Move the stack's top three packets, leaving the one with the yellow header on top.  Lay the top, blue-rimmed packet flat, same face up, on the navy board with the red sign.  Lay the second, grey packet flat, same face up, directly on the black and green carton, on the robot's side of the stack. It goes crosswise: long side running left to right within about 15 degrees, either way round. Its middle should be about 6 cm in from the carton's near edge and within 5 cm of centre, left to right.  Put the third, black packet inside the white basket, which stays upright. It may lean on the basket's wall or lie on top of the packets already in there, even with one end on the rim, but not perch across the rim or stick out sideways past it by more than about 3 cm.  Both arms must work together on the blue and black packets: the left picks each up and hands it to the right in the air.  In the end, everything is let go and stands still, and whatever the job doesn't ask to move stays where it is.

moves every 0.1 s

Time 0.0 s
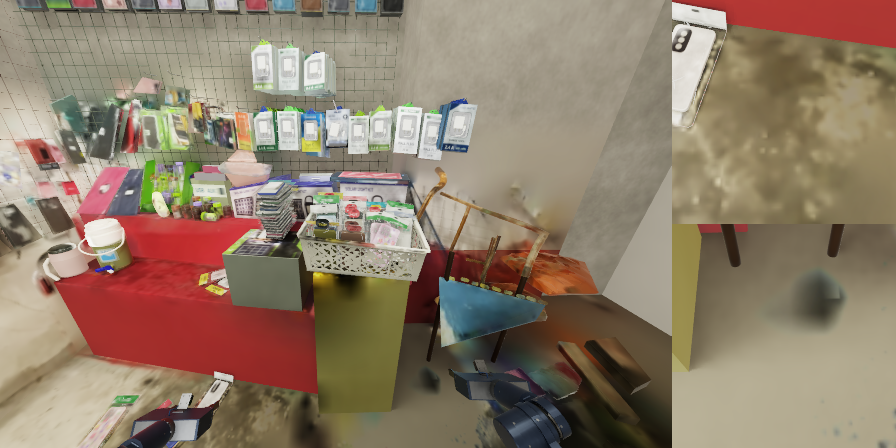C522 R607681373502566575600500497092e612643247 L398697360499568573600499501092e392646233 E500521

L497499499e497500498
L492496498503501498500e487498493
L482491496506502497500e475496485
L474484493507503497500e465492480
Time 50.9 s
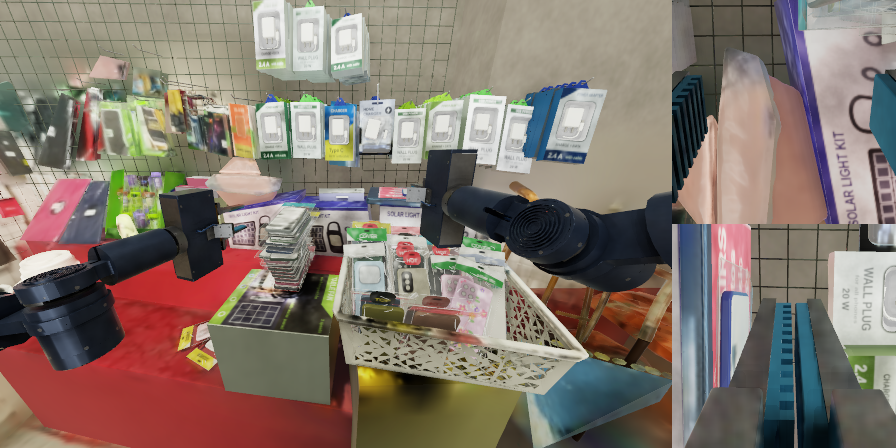C522 R544529381491508599500400508002e582489251 L441547382529507595499600493045e353561296 E500521

L491508518506494499500e504514504
L493507513505495500500e504512503
L496505509504497500500e503510502
L499503505503499500500e501506501
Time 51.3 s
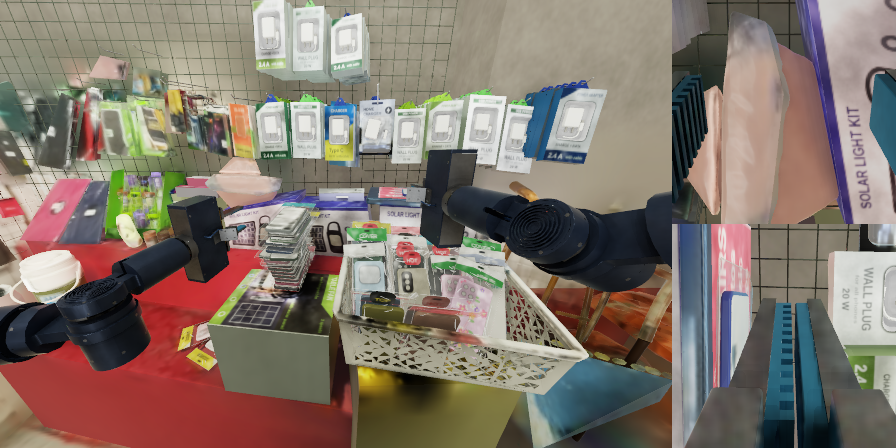C522 R544529381491508599500400508002e582489251 L438550387523500597500600500045e354566298 E500521

L500501502e500502500
hold
hold
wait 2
L510500500e509499506
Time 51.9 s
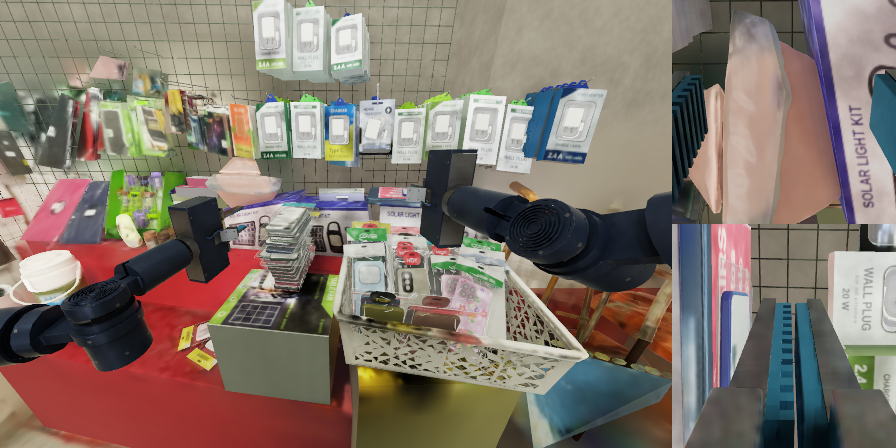C522 R544529381491508599500400508002e582489251 L439550388523500597500600500045e356566299 E500521

L532500498e529499519
L548500495e544500526
L540500494e537501519
L518501497e517501508
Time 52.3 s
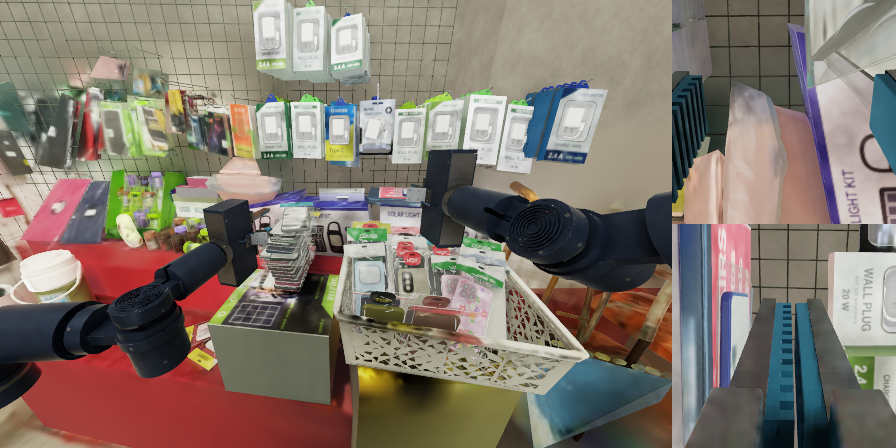C522 R544529381491508599500400508002e582489251 L456551386524500597500600500045e369566306 E500521

L503500499
hold
hold
hold
L500500494e500499500
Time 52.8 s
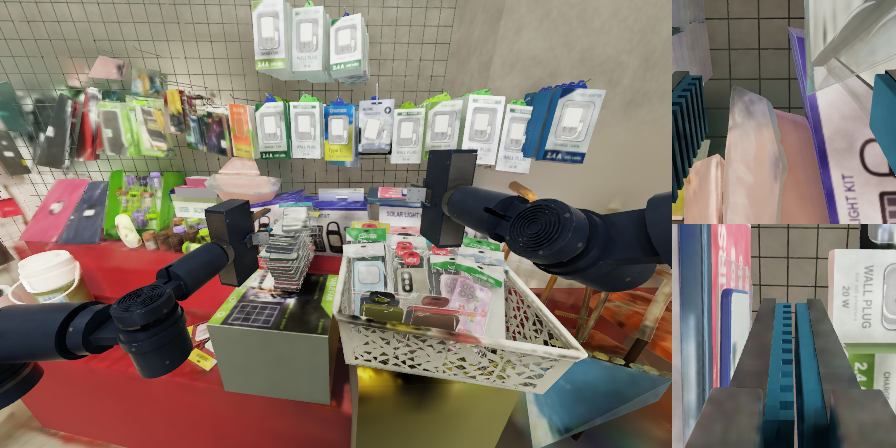C522 R544529381491508599500400508002e582489251 L456551385523500597500600500045e370566306 E500521

L499500479e499499500
L496500464e498500499
L492500458e497500499
L491500461e497499499
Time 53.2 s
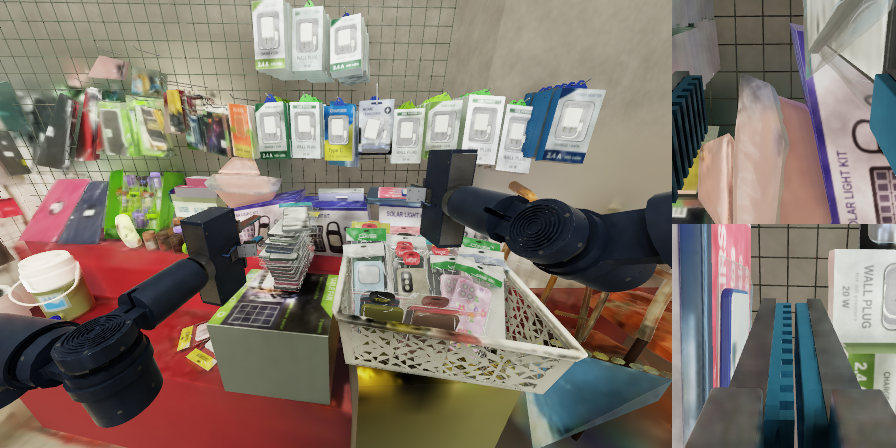C522 R544529381491508599500400508002e582489251 L453551370523500597500600501045e369566306 E500521

L493500475e499499500
L497500490e500500500
hold
hold
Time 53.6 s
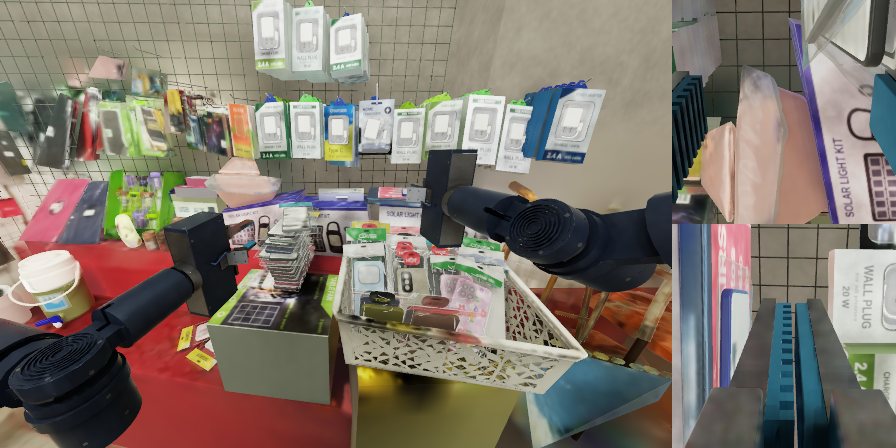C522 R544529381491508599500400508002e582489251 L452551366523500597500600500045e369566306 E500521

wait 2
L502501503500499500500e504499502
L508501509500497500500e515500507
L516501514499495500500e530501512
L525503517499493500500e543501514
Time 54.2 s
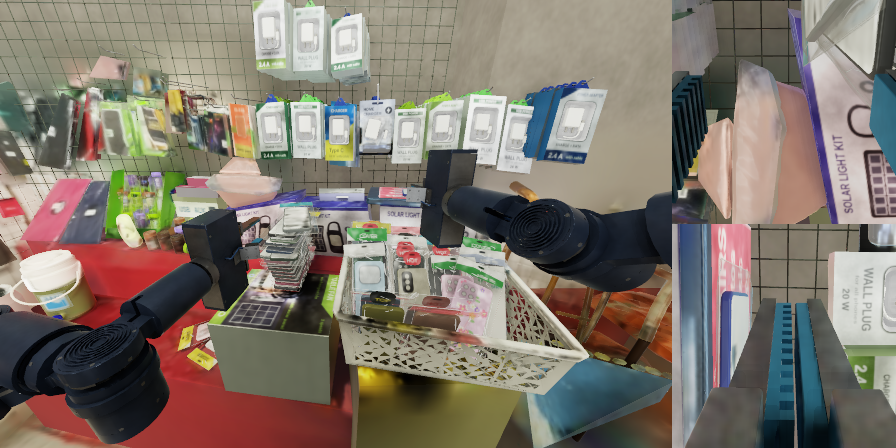C522 R544529381491508599500400508002e582489251 L456551370517500599500600500045e378566309 E500521

L532504517500492500500e554502514
L537504513500491500500e561503510
L540505507499490500500e567503505
L540504499500490500500e568503499
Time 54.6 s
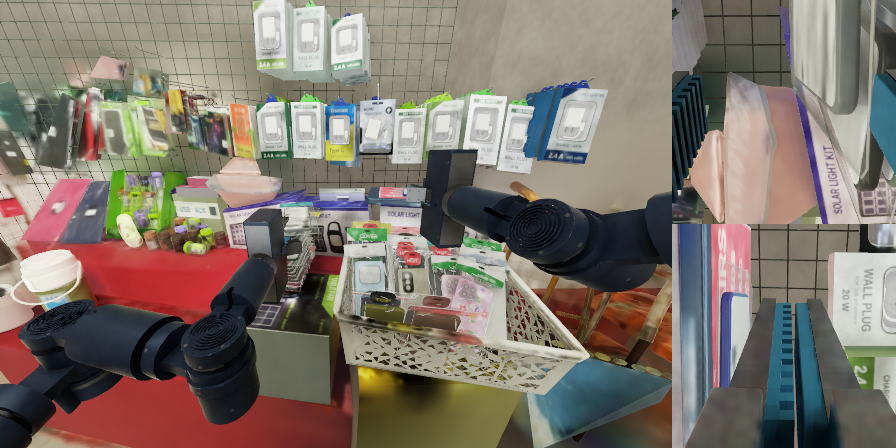C522 R544529381491508599500400508002e582489251 L471553376502501600500600499045e404567312 E500521

L538504492501491500500e564503493
L535504487500492501500e558503489
L529503485500493501500e550503487
L521501486501494500500e537502488
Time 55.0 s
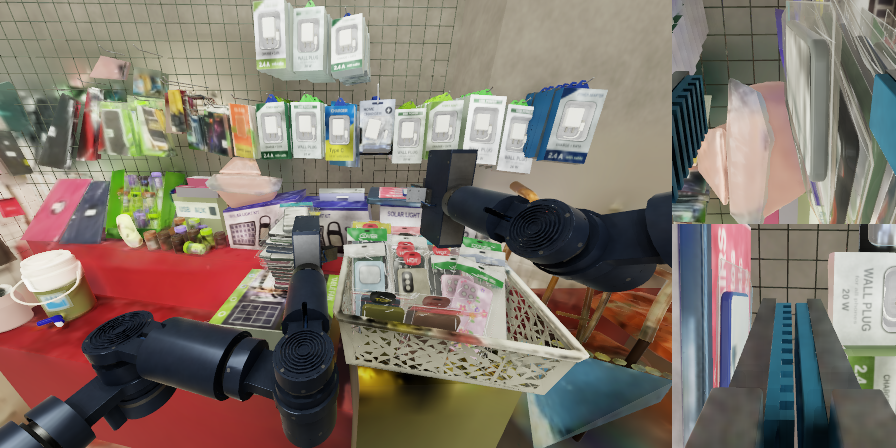C522 R544529381491508599500400508002e582489251 L484554371489501599500600499045e426568308 E500521

L512500490500497500500e522501492
L506501495e508500497
hold
hold
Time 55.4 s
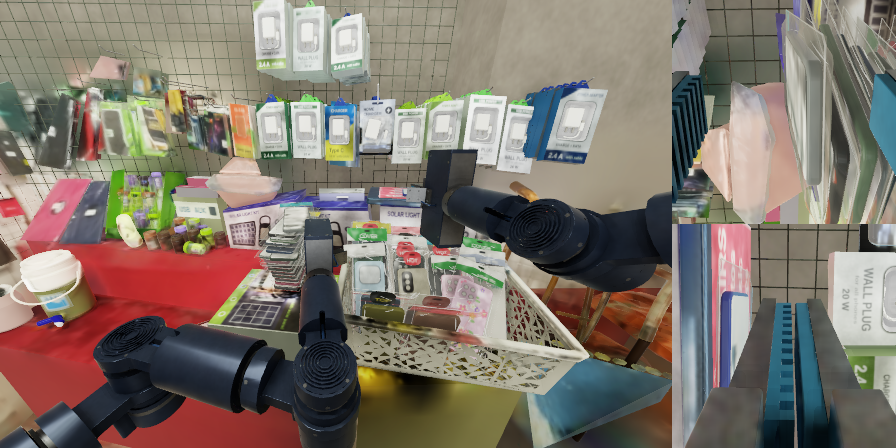C522 R544529381491508599500400508002e582489251 L488554368489500599500600499045e430569307 E500521

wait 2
L498501513501500499500e496502502
L493506541504500499500e485507505
L487511559505501501500e477510508
L486510547503501502500e480508506
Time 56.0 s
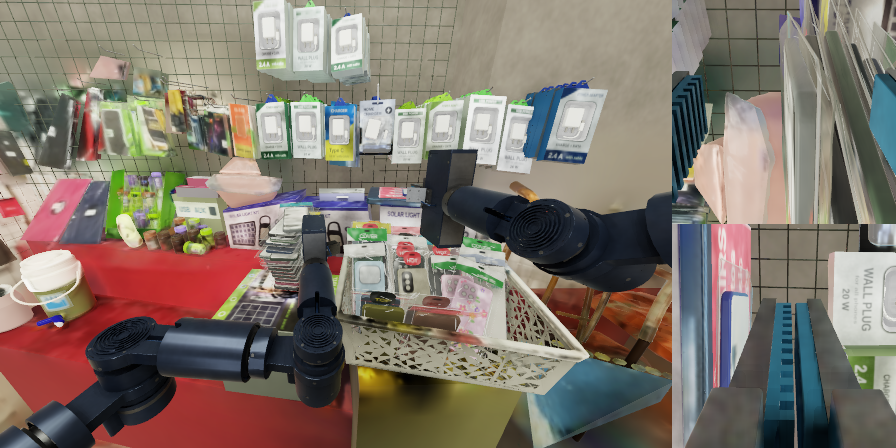C522 R544529381491508599500400508002e582489251 L485557383489496599500600504045e425571308 E500521

L493505520e492504502
L499501503
hold
hold
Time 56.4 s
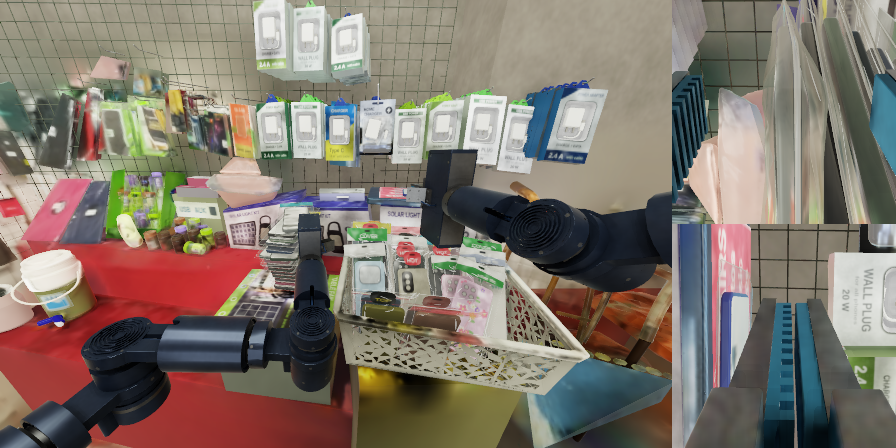C522 R544529381491508599500400508002e582489251 L481558389488495599499600505045e423572309 E500521

hold
R499500500500500500540 L500500500500500500460
R500500500500500500540 L500500500500500500460
R500499500500500500524 L500500500500500500474
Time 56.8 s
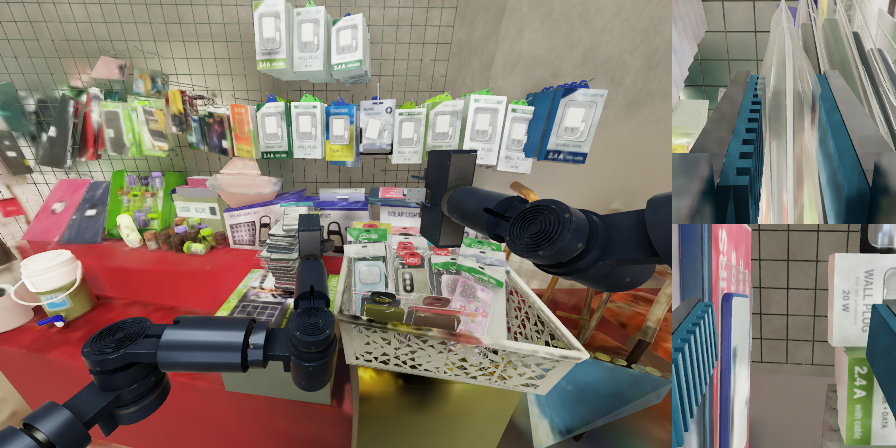C522 R544529381491508599500400508042e582489251 L481558389488495599499600505013e422572309 E500521

L500500500500500500488
L500500500500500500488
L500500500500500500488
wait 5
L500499500e498499501
L500497501499504499490e491497503
L500493501499508499490e480495506
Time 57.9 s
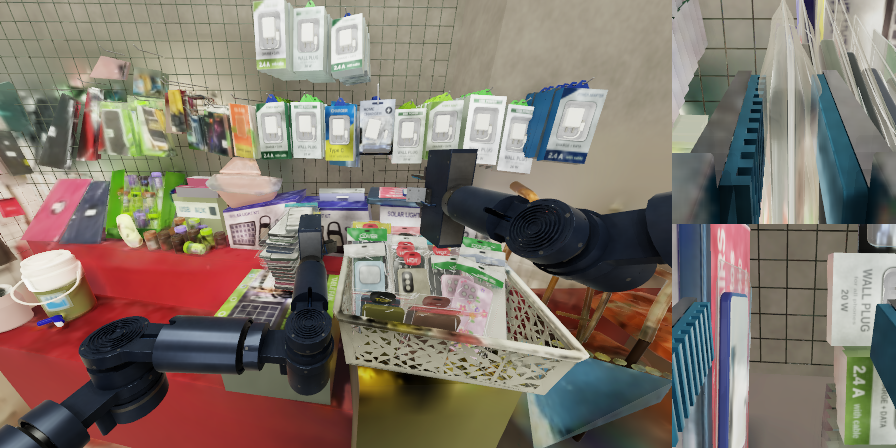C522 R544528381491508599500400508043e582489251 L483557389493496600500600504013e420571310 E500521

L499489500499510499490e472492507
L499485496498513498490e465489507
L498481489499515498490e458487505
L497476482500517498490e453486503
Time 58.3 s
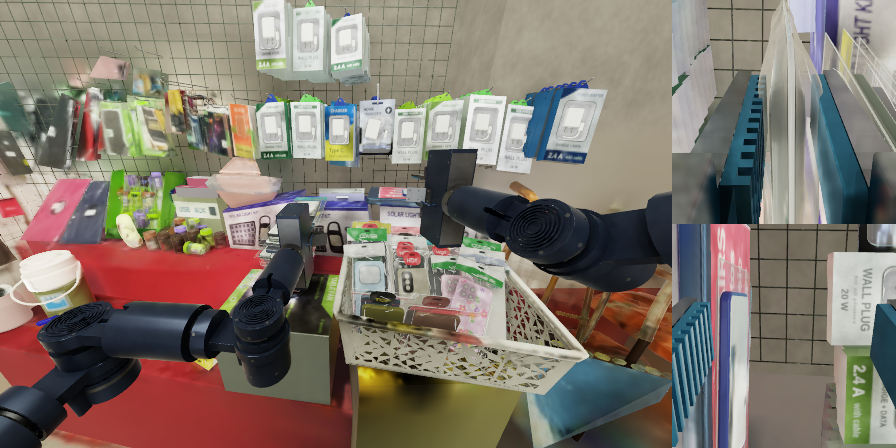C522 R544528381491508599500400508043e582489251 L483550385514497599504600502012e404567312 E500521

L496473474501518498490e450486500
L495471465502519498490e450486496
L494471457503519499490e450486492
L493473451504517499490e453487489
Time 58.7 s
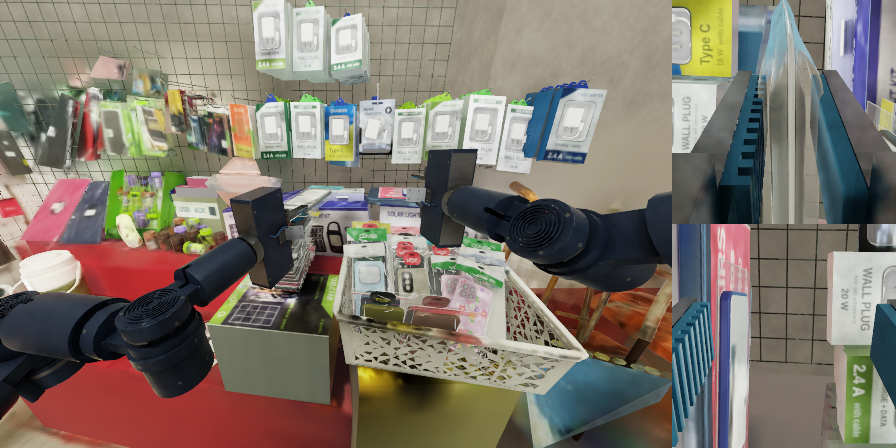C522 R544528381491508599500400508043e582489251 L481538368542494591507600504012e383561311 E500521

L493476449504516500490e458489487
L493480451505515501490e463491486
L494486457504512500490e470493487
L496491467503508500490e480495490
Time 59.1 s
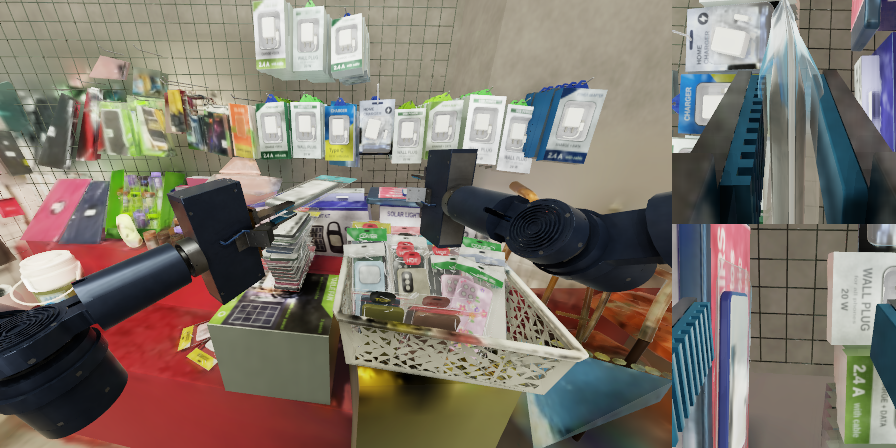C522 R544528381491508599500400508043e582489251 L479531350559489580507599508012e369558306 E500521

L497495480502504501490e489497494
L499498493e496499498
hold
hold
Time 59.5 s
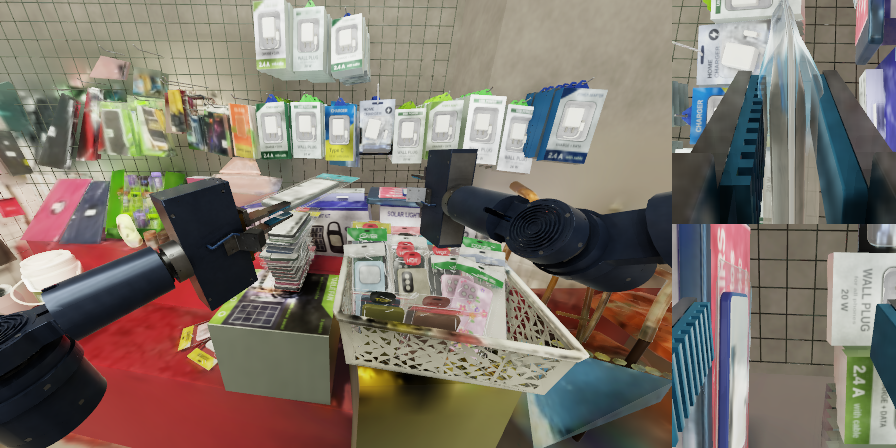C522 R544528381491508599500400508043e582489251 L478530345562488578507599510012e366557304 E500521

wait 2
Le498501499
L501500501500501500490e497501499
L502499502500502500490e495502497
L503499503500503500490e493503497
L503499505500504499490e491503495
